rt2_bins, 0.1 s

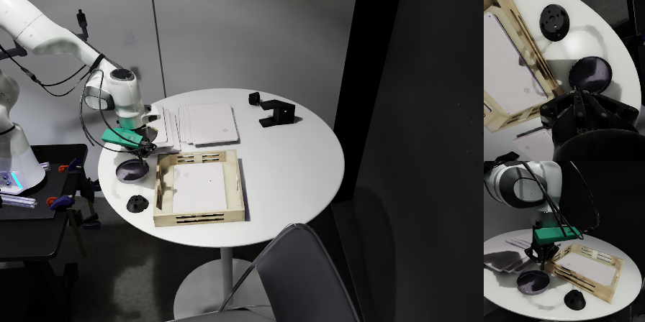R 484 -79 53, 2 1 -100, -94 35 -1, 2. Camera 828 -1202 1006, 0 76 -65, 100 0 0

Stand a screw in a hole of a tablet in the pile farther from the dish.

0 133 137 129 129 128 121 253
